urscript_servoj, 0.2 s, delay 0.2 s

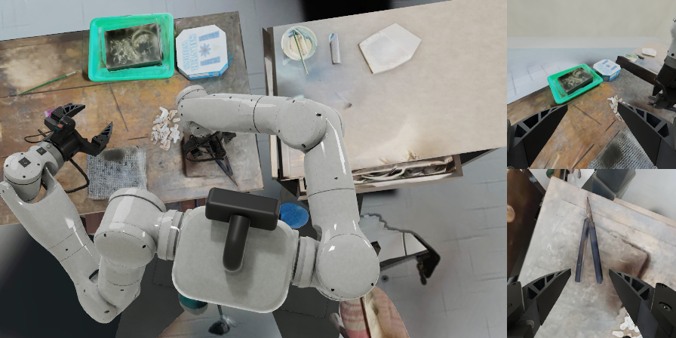R joints -5 -108 -39 -70 -11 -41 51, 272 133 27, -13 -11 -99, -64 77 0, 65. L joints 122 -80 -153 -119 2 29 -82, 254 414 182, 75 -31 -58, -36 -93 2, 90. Camera -33 -38 1691, 15 3 -99, 19 -98 0
servoj([-0.0925, -1.8850, -0.6796, -1.2169, -0.1848, -0.7136, 0.8815]) # right
rq_move(71) # right
servoj([2.1300, -1.4021, -2.6660, -2.0855, 0.0396, 0.5036, -1.4379]) # left
rq_move(0) # left

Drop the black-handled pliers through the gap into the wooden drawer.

servoj([-0.1478, -1.8734, -0.6576, -1.1881, -0.2338, -0.7267, 0.9017]) # right
rq_move(184) # right
